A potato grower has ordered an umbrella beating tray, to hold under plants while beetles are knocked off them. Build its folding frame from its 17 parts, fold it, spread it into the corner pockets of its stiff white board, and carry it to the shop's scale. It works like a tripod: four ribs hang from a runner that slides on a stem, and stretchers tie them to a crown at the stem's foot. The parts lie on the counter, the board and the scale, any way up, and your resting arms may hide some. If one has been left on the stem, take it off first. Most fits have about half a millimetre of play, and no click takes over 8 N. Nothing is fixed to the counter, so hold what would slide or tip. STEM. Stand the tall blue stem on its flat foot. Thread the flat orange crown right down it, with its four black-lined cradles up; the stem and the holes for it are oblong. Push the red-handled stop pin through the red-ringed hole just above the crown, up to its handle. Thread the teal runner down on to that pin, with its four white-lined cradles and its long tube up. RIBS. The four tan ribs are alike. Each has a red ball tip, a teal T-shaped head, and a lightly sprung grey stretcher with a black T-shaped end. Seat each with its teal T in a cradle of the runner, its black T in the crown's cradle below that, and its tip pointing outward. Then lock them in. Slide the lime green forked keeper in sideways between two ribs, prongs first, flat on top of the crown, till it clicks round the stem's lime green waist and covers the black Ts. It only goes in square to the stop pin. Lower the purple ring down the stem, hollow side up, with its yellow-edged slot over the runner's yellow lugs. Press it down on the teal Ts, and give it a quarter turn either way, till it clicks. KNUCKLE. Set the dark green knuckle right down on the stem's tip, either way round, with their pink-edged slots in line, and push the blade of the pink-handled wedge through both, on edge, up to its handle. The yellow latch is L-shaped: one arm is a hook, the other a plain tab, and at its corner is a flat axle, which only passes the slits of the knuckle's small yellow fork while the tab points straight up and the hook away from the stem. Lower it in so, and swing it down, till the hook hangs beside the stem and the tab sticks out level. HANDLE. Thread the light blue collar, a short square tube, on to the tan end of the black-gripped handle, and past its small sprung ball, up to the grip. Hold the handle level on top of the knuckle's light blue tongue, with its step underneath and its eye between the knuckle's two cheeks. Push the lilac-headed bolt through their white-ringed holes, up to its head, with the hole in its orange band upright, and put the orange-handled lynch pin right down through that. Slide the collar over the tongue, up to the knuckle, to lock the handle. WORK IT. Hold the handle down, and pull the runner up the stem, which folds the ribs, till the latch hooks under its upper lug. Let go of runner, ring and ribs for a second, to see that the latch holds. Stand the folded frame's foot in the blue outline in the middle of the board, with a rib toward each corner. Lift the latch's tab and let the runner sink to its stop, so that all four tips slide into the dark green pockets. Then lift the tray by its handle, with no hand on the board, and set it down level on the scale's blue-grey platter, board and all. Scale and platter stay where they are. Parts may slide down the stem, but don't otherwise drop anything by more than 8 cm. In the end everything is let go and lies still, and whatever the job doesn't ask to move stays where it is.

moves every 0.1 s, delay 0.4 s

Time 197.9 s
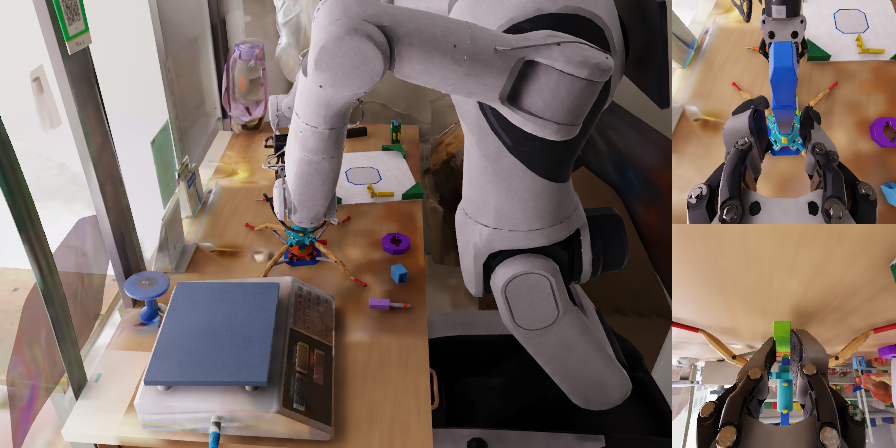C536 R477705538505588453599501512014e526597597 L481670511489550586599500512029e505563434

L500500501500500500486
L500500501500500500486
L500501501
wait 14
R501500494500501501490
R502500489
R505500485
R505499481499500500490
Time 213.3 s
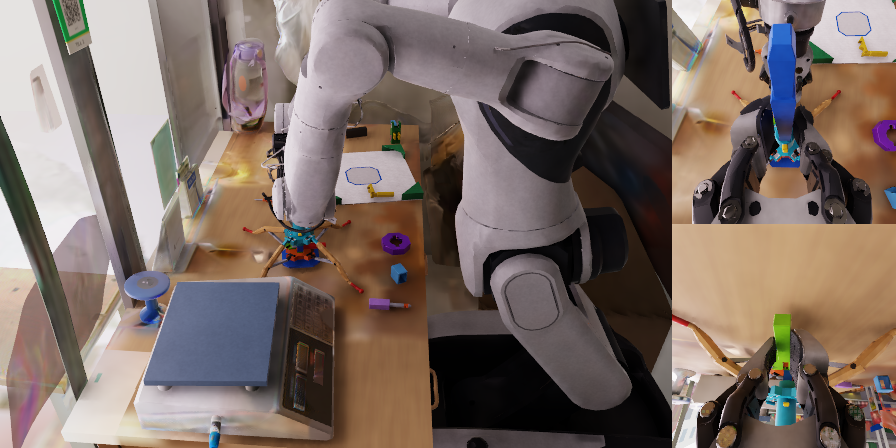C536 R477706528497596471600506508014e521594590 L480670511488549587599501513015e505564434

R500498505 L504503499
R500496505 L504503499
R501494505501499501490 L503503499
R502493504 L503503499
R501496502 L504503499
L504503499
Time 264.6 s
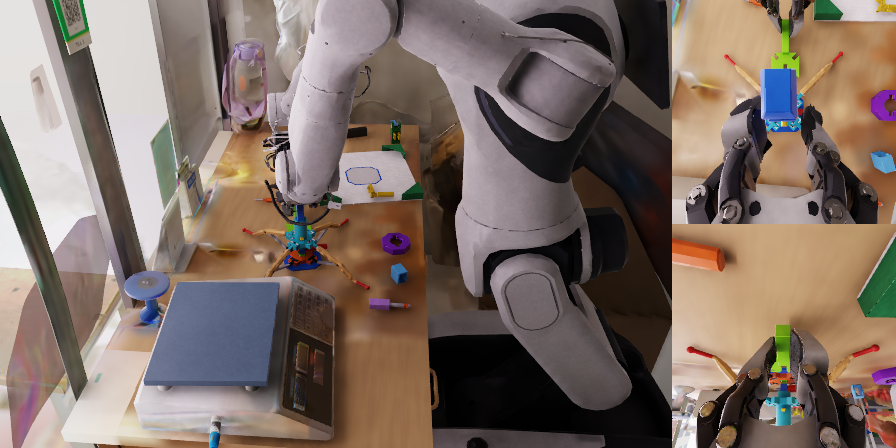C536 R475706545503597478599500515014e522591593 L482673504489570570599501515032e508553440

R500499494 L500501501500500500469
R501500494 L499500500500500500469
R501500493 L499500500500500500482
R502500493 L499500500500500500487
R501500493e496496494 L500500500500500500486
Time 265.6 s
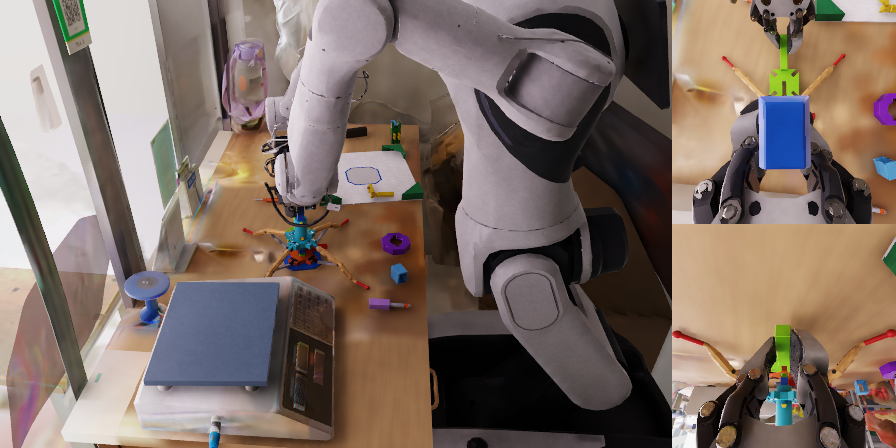C536 R476705538504597478599500516014e520590589 L482675506489570570599500515015e507555442

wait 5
R501500496500500502490
R502501492
R503501495
R501500495
R501501494
R502501493
R502501494
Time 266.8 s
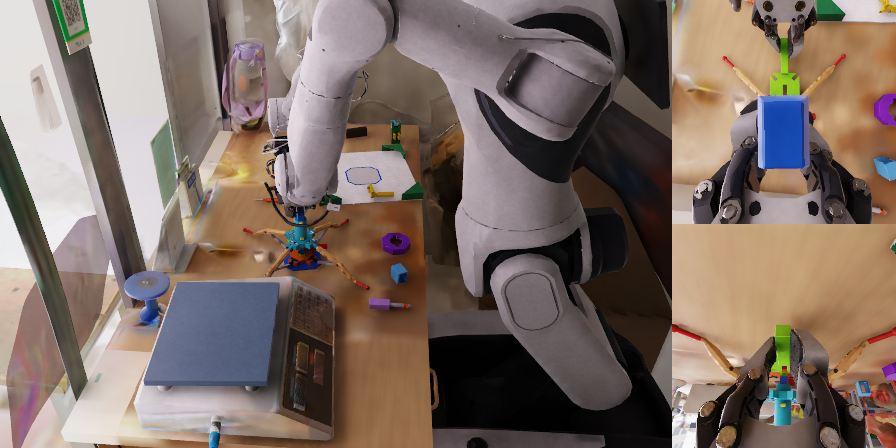C536 R476705536502598478599502516014e519590588 L481675507489570570599500515015e507555442

R502501494
R501501494
R501501496
hold
hold
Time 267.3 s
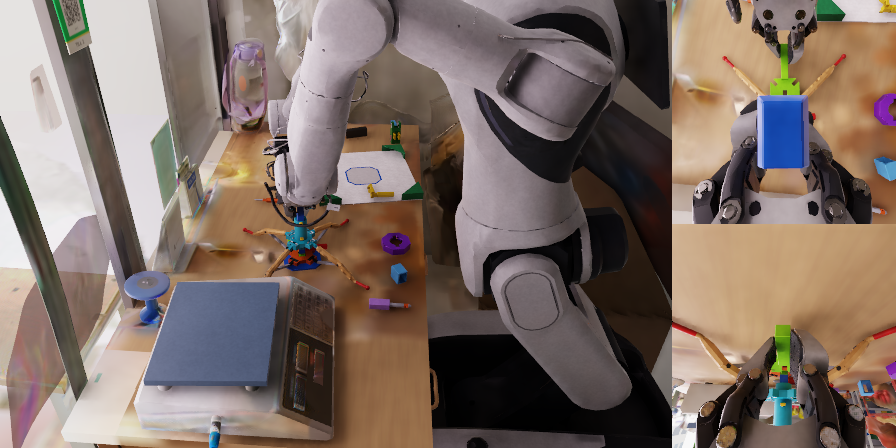C536 R476705534502598478599502516014e519590587 L481675507489570570599500515015e507555442

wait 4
R500501499500501501490
hold
R502501497
R501501496
R501500494
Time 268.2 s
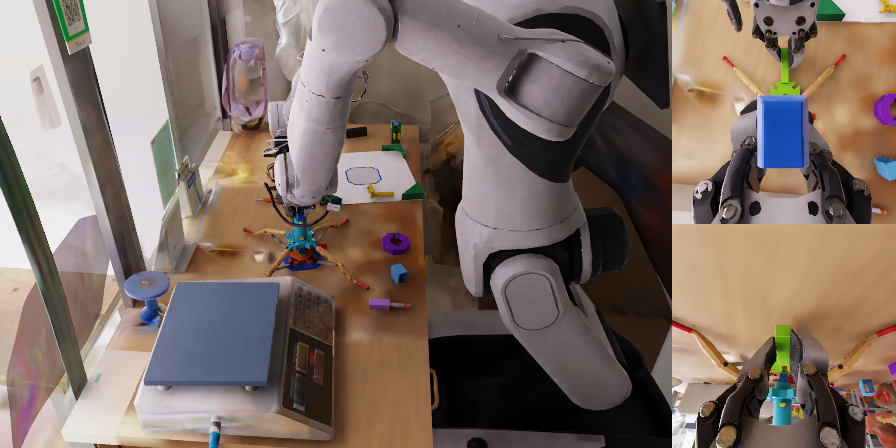C536 R477705532501598478599502516014e518590586 L481675507489570570599501515015e507555442

R501500494
R501501493
R502501493
R502500495
R501500495
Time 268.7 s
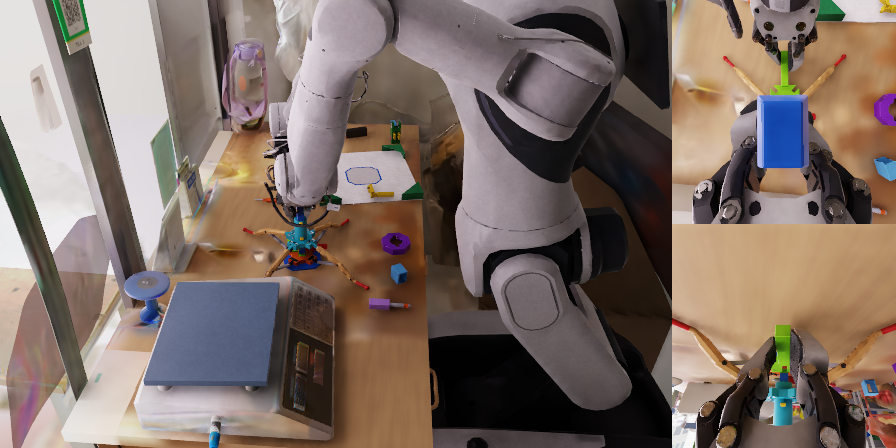C536 R477705530501598478599502515014e518590586 L481675507489570570599501515015e507555442

R502500493
R502500494
R502501495
R501501496
R501500497
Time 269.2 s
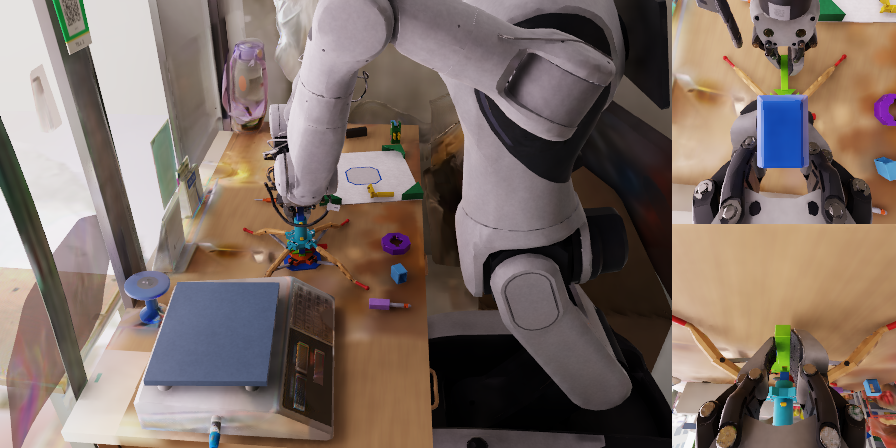C536 R477705529501598478599502515014e518591585 L481675507489570570599501515015e507555442

R501500498
hold
hold
hold
R502500496
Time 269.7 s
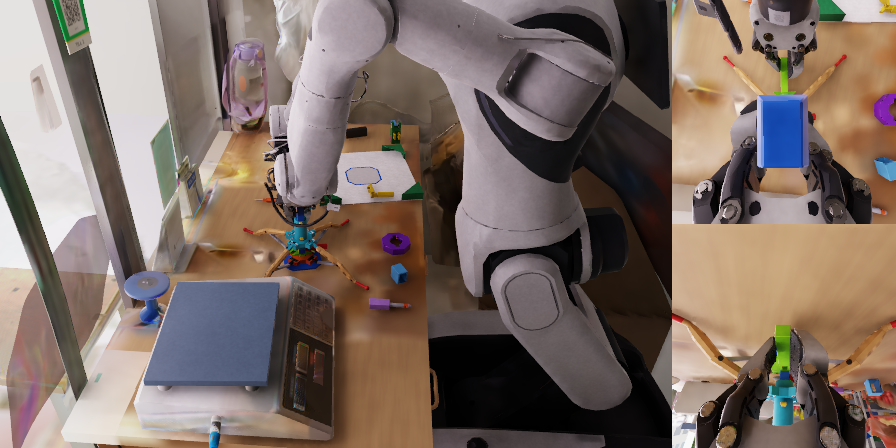C536 R477706527501598478599503515014e518591584 L481675507489570570599501515015e507555442

R502500494
R502500492
R502500491
R502500492
R503500492
R502500494
R502500493
R503500492
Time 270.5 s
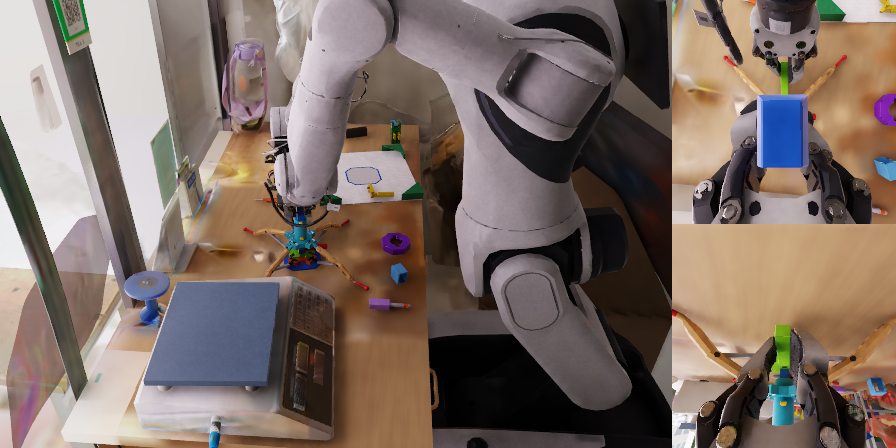C536 R478706525500598478599503515014e517591583 L481675507489570570599501515015e507555442

R502500494
R502500497
R501500498
R501500498
hold
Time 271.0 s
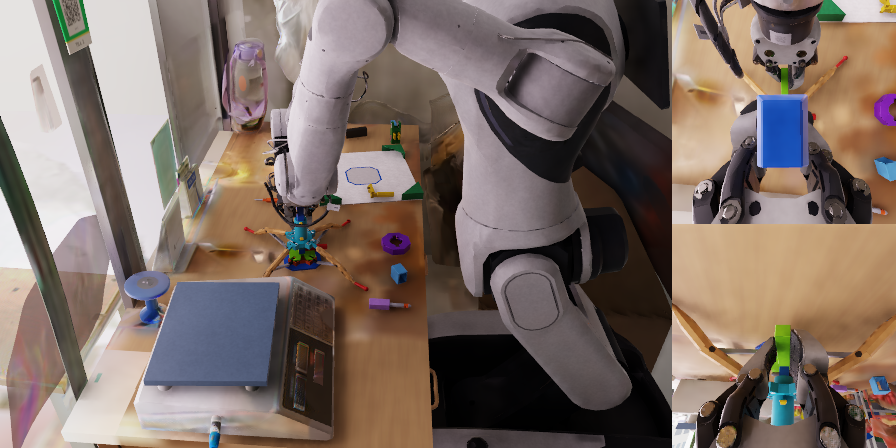C536 R478706522500598478599503515014e517591582 L481675507489570570599501515015e507555442

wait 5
R501500499500501500514
R501500499500501500512
R501500499500500500509
R496500504
R496500504
R498500503
R499496503
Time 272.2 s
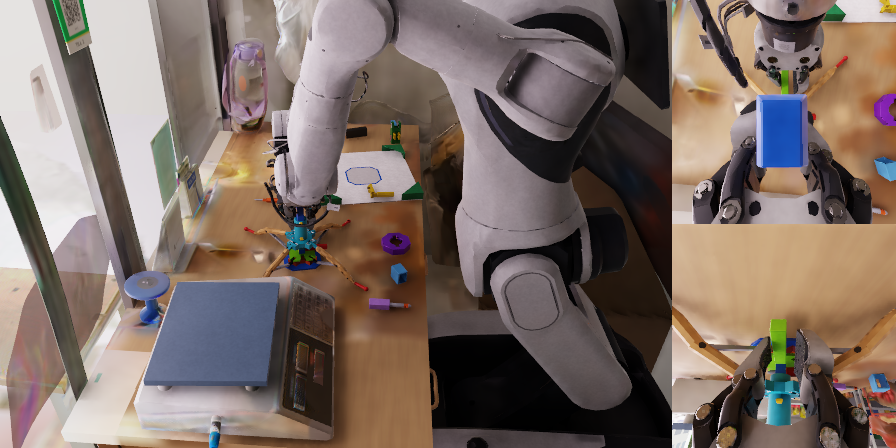C536 R480706521501597478599502515024e517591581 L481675507489570570599501515015e507555442

R499491504
R498484510
R498479515
R496475523
R496473528
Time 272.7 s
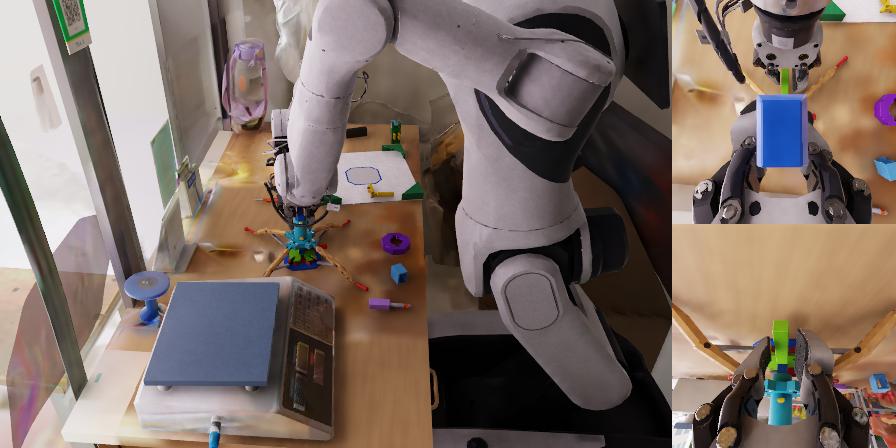C536 R479705522501598478599502515024e517590582 L481675507489570570599501515015e507555442

R496483519e509493518
R498494506e504501508
R502500498
hold
hold
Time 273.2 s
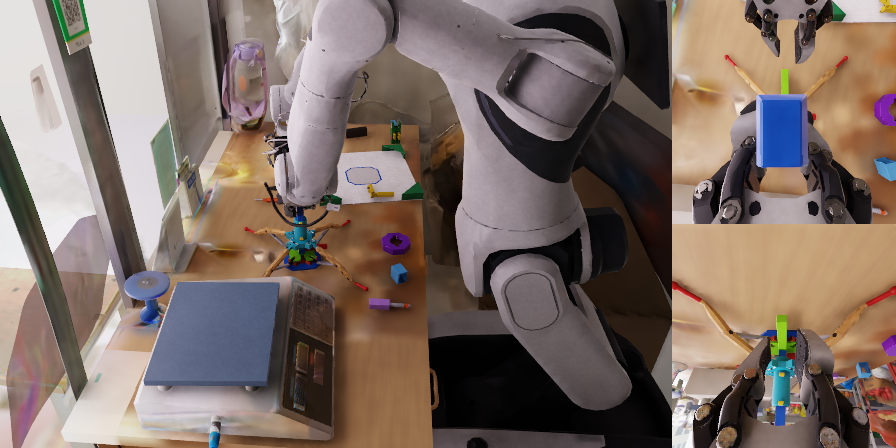C536 R478694531501598478599502514024e520583590 L481675507489570570599501515015e507555442

hold
L501498503500499500490
L502496505
L503496508500498500490
L504497509500497500490
L504498510501497500490
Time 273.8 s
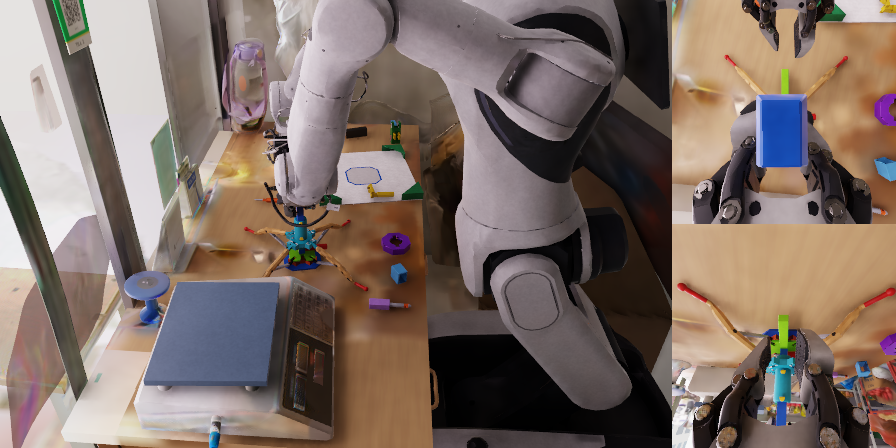C536 R478693532501598478599503514024e521583592 L481675507489570570599501515015e507555442

L502498508
L501498507501498500490
L501500504
L500502502
L500502501
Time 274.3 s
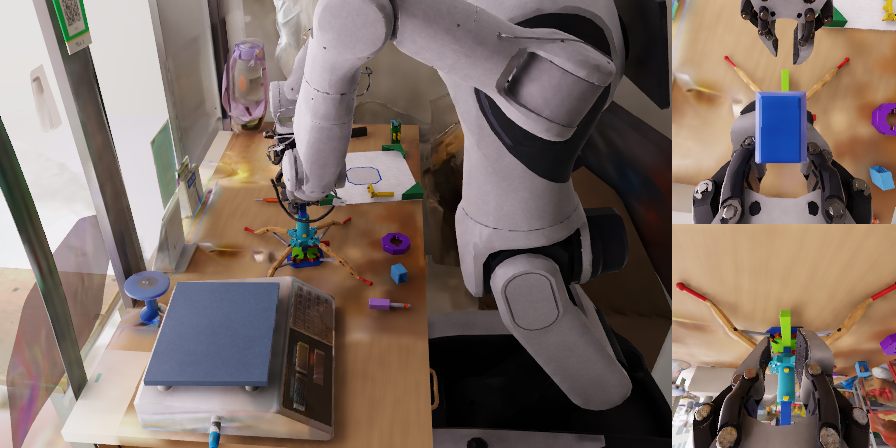C536 R478693532501598478599503514024e521584592 L483675510485571569598501520015e508555443

L501502500
L501502500
L501502500
L501502500
L502502499
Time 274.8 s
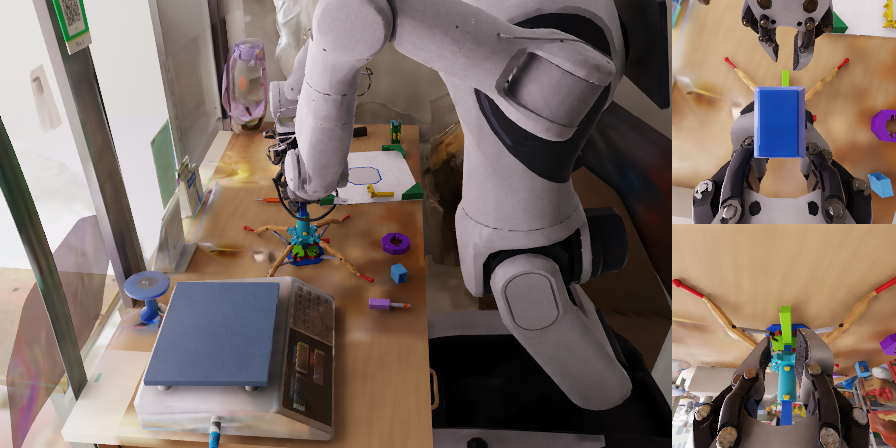C536 R478693532501598478599503514024e521584592 L482675511484570570598501521015e508555443

L502502499
L501502499
L501502499
L501502499
L502502499
L502502499
L501502499
L501502499499500499516
L501502499499500499516
L501501499500500500513
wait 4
L501494495
L502489490
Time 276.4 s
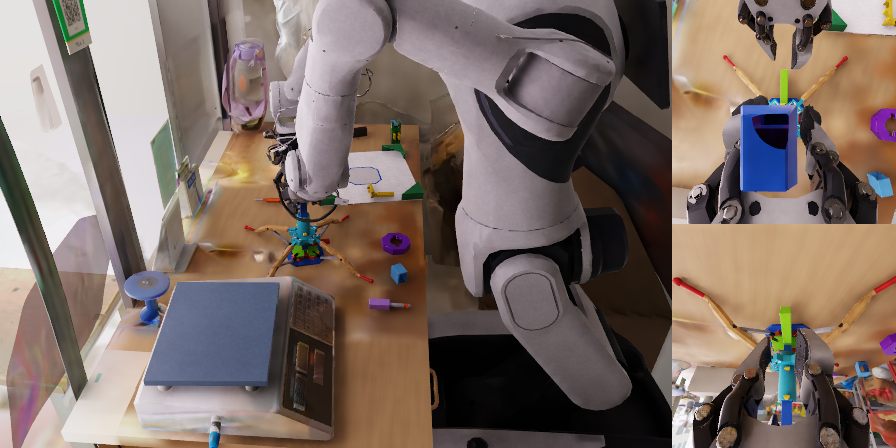C536 R478693532501598478599503514024e521584592 L483675511484570570598501521029e508555443

L503481482
L504476477
L502484485
L500494495
hold
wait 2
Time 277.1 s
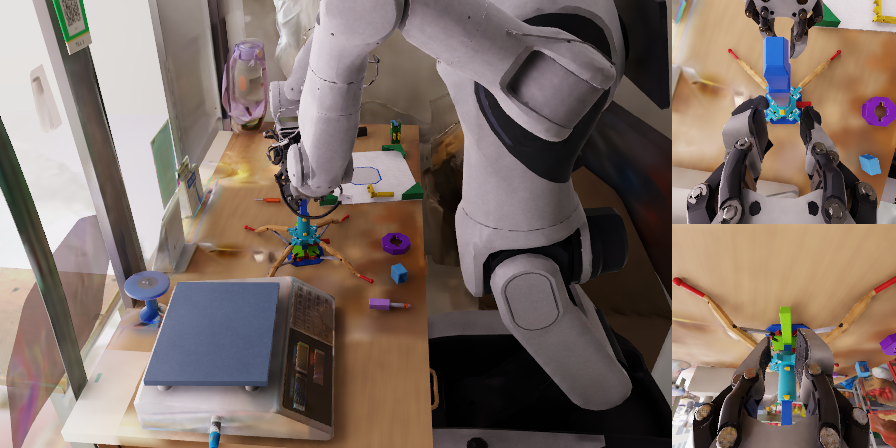C536 R478693532501598478599503514024e521583592 L485668504484570570598501521029e510548439

R504494513500495500500 L501492491503503502500
R508489525500490499500 L503484482507505503500
R510487530500488500510 L503482473509504504511
R514487527500487500510 L505482470511504505511
R515488522500489500506 L504485472509503505506
R516489518499488500513 L504488471509502505511
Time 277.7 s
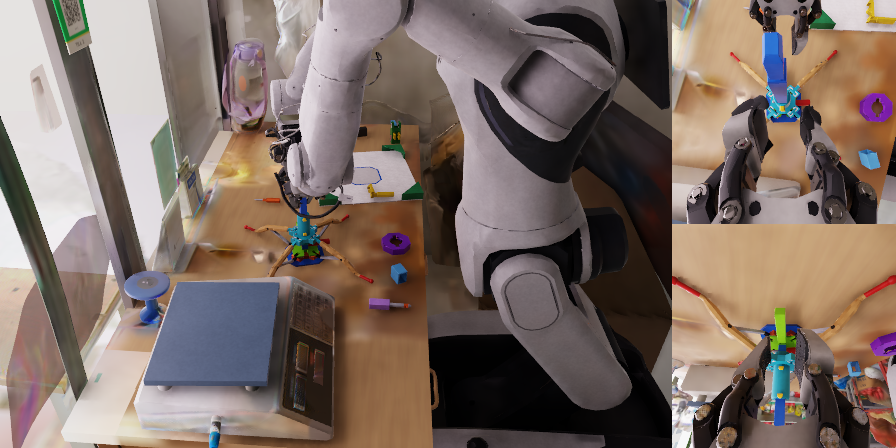C536 R479692535503598478598502520024e522583594 L485665501486567573598502518029e511547436

R521490515499485499512 L505487469511503506511
R519492511500488500507e506482504 L504492471509502505507
R522493506500488500513e504479501 L503493471508502507512
R526492506501484500512 L504492468510504509511
R521494503500488499508 L502496474507503506507
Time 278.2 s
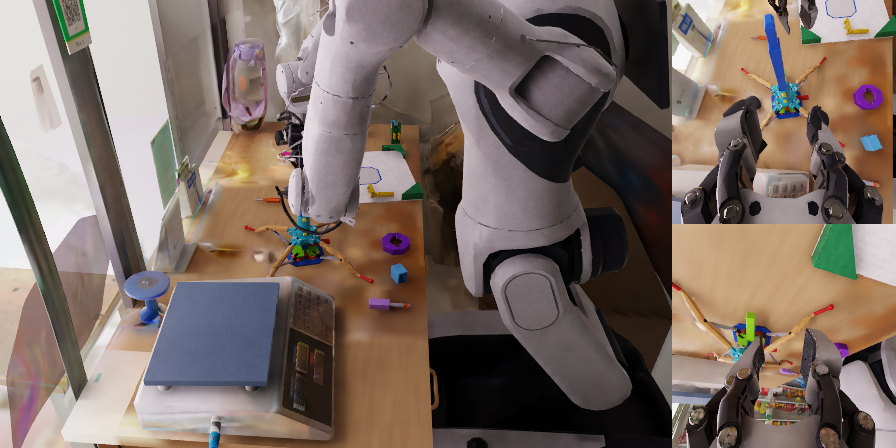C536 R488687547509597479590501543041e529578603 L488656488487550585599509510046e512546422

R523496498499488499513 L502499474506504508511
R530496494500484500512e498480492 L504496471508506512511
R523497495500489499507e495477487 L501501477504503507507e506512477
R520498494501488500513 L501502481502504507512e507511478
R525499489500484500512 L502498479505507512511
